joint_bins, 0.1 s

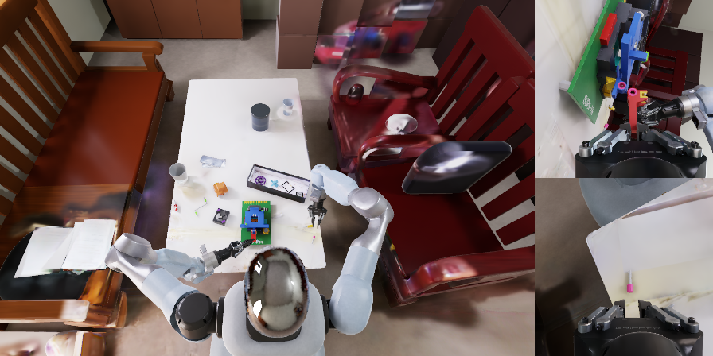R joints 35 64 -105 60 29 44 -76, 448 -251 66, -46 -1 -89, 39 90 -21, 19. L joints 167 38 -65 -98 -158 2 57, 370 66 92, 47 -88 -12, 24 -1 97, 9. Camera -90 32 1383, 53 -3 -85, -3 -100 2

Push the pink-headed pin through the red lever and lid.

128 128 127 128 128 128 128 46 128 129 127 129 128 128 129 0
